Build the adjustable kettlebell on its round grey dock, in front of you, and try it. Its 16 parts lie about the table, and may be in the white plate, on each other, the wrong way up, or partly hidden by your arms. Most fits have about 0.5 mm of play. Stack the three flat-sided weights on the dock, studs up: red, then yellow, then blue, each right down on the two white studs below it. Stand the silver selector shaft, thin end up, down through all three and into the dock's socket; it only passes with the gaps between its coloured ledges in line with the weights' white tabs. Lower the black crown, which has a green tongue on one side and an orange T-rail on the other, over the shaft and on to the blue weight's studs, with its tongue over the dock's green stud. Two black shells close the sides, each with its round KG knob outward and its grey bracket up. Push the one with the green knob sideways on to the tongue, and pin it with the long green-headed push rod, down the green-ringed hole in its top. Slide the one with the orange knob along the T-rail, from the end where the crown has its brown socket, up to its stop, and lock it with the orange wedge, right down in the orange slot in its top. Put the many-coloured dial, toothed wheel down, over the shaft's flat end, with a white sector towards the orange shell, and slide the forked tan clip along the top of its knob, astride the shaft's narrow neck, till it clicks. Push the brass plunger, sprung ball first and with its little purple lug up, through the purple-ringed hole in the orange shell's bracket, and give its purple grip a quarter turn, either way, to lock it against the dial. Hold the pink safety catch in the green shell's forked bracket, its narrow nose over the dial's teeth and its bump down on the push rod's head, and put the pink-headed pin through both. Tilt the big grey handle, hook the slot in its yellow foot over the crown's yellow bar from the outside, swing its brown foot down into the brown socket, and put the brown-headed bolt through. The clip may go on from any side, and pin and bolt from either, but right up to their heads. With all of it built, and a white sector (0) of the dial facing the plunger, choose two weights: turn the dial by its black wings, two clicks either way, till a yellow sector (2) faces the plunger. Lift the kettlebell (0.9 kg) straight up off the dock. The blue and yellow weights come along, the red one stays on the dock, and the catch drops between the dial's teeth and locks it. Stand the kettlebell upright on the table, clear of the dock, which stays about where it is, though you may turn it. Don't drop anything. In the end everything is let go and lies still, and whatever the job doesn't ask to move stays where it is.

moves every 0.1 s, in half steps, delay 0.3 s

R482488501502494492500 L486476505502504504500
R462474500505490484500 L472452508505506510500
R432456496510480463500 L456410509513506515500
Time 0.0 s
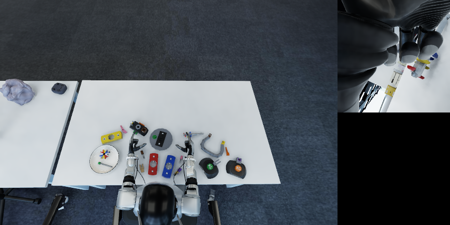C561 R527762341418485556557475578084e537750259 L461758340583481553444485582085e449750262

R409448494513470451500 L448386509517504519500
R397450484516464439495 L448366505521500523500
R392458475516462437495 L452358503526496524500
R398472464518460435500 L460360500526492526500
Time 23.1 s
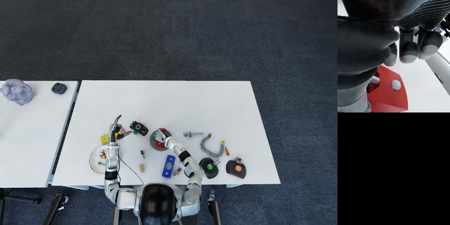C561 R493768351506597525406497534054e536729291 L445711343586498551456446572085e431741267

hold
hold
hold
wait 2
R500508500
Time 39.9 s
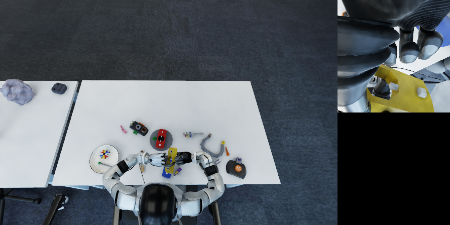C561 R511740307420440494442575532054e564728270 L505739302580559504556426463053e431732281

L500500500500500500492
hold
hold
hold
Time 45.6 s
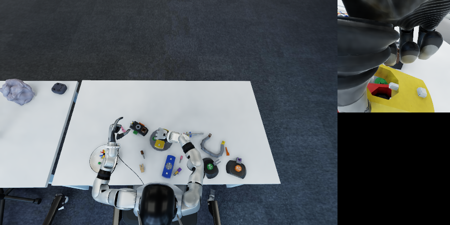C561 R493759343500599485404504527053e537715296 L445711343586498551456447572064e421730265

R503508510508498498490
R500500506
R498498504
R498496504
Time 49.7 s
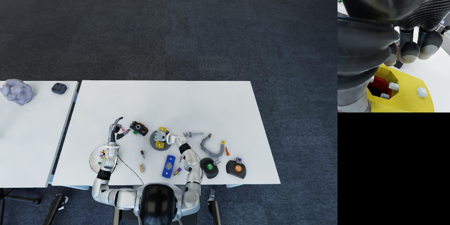C561 R492766346504600500402504517053e532717296 L445711343586498551456447572064e421730265

R498494496
R496496498
hold
hold
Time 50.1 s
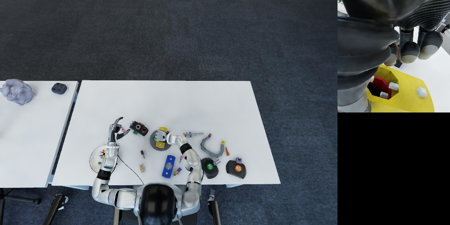C561 R493765345505600500402505517053e534717296 L445711343586498551456447572064e421730265

R498500498496502502490
R496500498494502502490
hold
hold
hold
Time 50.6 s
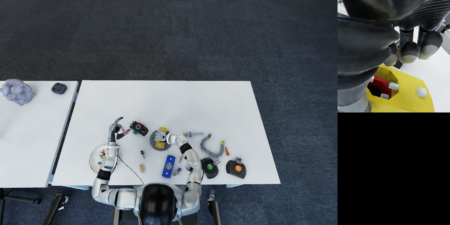C561 R493765345505600499402505518053e534717297 L445711343586498551456447572064e421730265

hold
hold
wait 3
R500502500
R498504500
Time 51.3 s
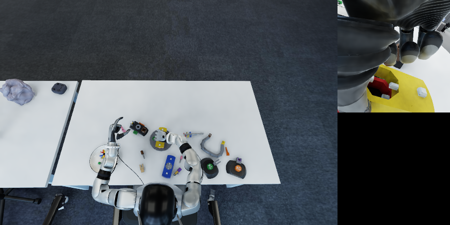C561 R492765345504600498402505518053e533716297 L445711343586498551456447572064e421730265

R500506500502498498490
R502508500
R504510502
R504512502
R504516500
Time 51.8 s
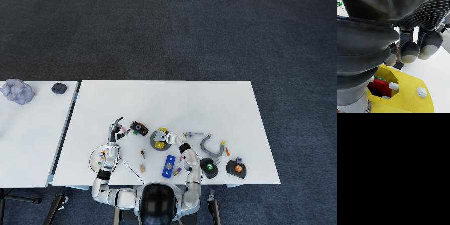C561 R492765345504600498402504518053e532717297 L445711343586498551456447572064e421730265

R506518500
R506516498
R508516496
R508516494498500494490
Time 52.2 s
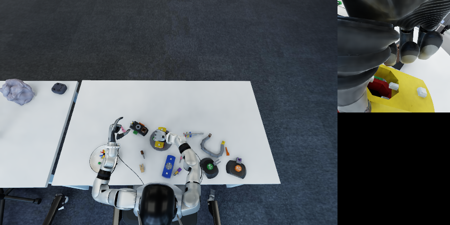C561 R491765346503600499402503517053e532717297 L445711343586498551456447572064e421730265

R508516494498500494490
R510516493498500494490
R510516493498500494490
R508514494
R508514494
R508512494
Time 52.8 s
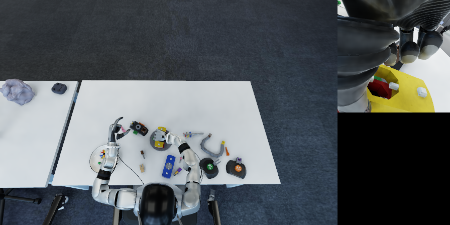C561 R491765346502600500402502518053e531717297 L445711343586498551456447572064e421730265

R506512494
R506512494
R506512494
R506512494
R506512494
R506510494
R506510494
R506512494
R506512494
R510500493
R509490491
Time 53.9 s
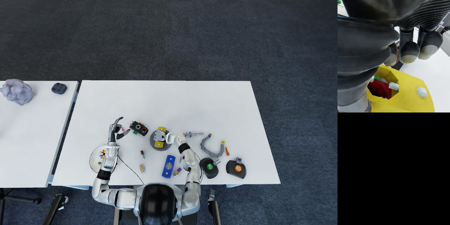C561 R491766346503600500402503517053e531717297 L445711343586498551456447572064e421730265

R507492492
R500490498
R500492502
R500494502
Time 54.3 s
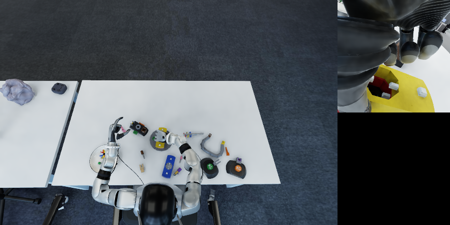C561 R493766345506600499402506517053e533717297 L445711343586498551456447572064e421730265

R500494502
R500492502
R500494502
R500496502
R500496502
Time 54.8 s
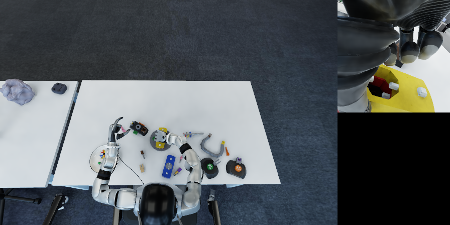C561 R493765345506600499402506517053e533717296 L445711343586498551456447572064e421730265

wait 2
R500500502
R498502502
R500506502
R500508502
R500508502
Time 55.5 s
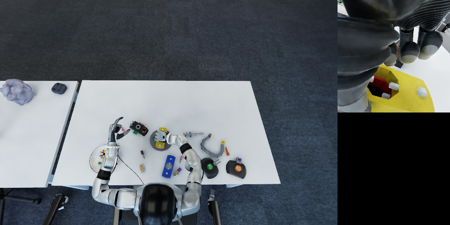C561 R493765345505600498402505518053e534717296 L445711343586498551456447572064e421730265

R500510502
R500514500
R502516500
R502512500
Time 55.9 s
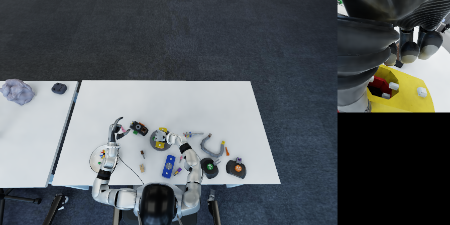C561 R493766345504600498402504518053e533717297 L445711343586498551456447572064e421730265

R502510500
R502508500
R502506500
R502506498
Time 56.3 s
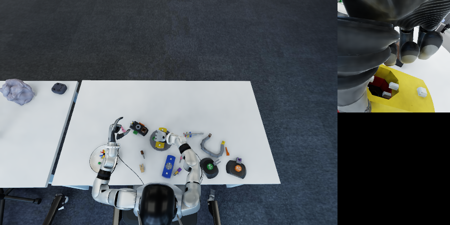C561 R492767345504600498402504518053e532717296 L445711343586498551456447572064e421730265

R500506498
R500506498
R502504500
R502504498
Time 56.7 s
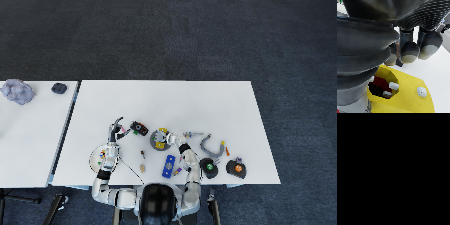C561 R492767345504600499402504518053e532717296 L445711343586498551456447572064e421730265

R500504498
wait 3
R500502498500498500514
hold
hold
R498496502500500504494
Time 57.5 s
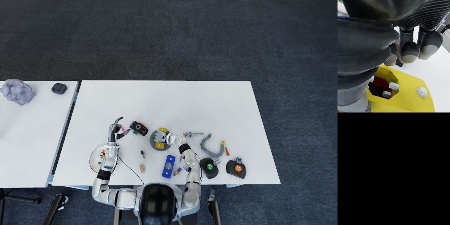C561 R492767345504600499402504517053e532718296 L445711343586498551456447572064e421730265

R496490506502500504492
R496492504
R500492506
R500492506
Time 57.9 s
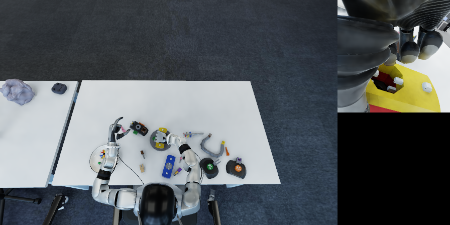C561 R493769345505600498402506517057e532718296 L445711343586498551456447572064e421730265

R500494504
R500496504500502502510
R502498506500502500510
R502488504
